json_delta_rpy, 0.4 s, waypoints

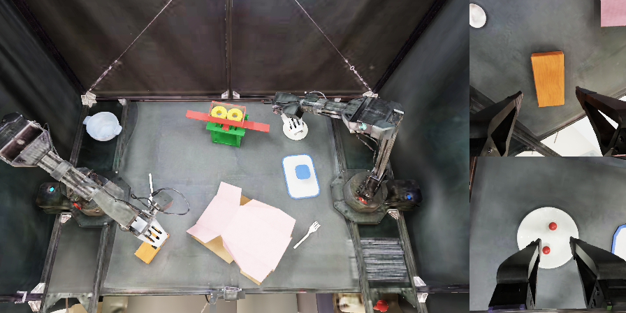R 272 -259 56, 11 -48 -87, -97 -25 1, 34. L -139 255 90, 1 0 -100, -59 -81 0, 69. Camera -308 4 1033, 42 -2 -91, -2 -100 1

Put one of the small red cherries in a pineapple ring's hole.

{"right": {"rotation": {"roll": 0.0, "pitch": 0.0, "yaw": -0.1}}, "left": {"position": {"x": -2.4, "y": 3.5, "z": -16.0}, "rotation": {"roll": 0.9, "pitch": -0.2, "yaw": 0.3}, "grip": 0.95}}
